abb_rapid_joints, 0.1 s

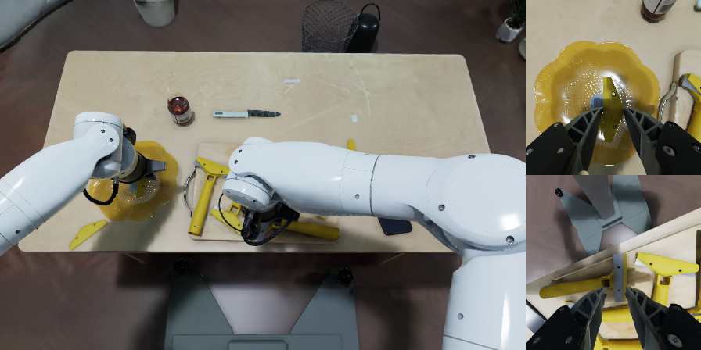R joints 6 -78 -28 -91 6 4 68, 370 0 82, -1 -10 -99, 30 95 -10, 27. L joints 23 -29 -5 -90 -137 45 57, 451 306 55, 17 2 -99, 13 -99 0, 30. Camera 154 11 851, 38 1 -93, 6 -100 2
T_ROB_R: MoveAbsJ [5.8,-78.2,-28.1,-90.6,5.6,3.7,68.2], vmax, fine, tool0;
T_ROB_R: g_MoveTo 26.7;
T_ROB_L: MoveAbsJ [23.0,-29.5,-5.4,-90.3,-136.7,45.0,56.8], vmax, fine, tool0;
T_ROB_L: g_MoveTo 29.5;

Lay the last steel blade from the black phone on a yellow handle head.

T_ROB_R: MoveAbsJ [7.2,-74.1,-28.2,-92.0,5.9,3.3,68.2], vmax, fine, tool0;
T_ROB_R: g_MoveTo 26.8;
T_ROB_L: MoveAbsJ [22.3,-29.8,-5.4,-93.6,-139.0,43.9,59.5], vmax, fine, tool0;
T_ROB_L: g_MoveTo 25.5;
